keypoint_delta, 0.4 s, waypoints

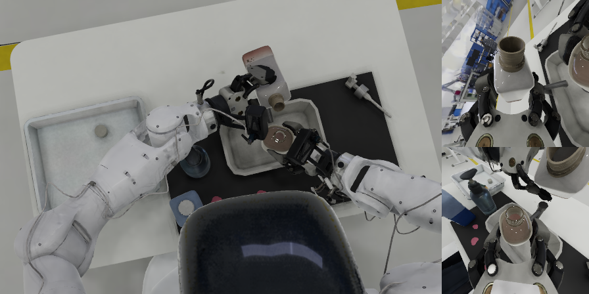R 125 1198 201, -81 35 48, 51 0 86, 62. L 105 1145 307, 87 19 46, 15 77 -62, 60. Camera 1348, 0 99 15, 100 0 0

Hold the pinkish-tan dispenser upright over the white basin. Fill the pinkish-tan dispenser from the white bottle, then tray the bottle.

R500500499521500538480501467 L501499476489457542507507474
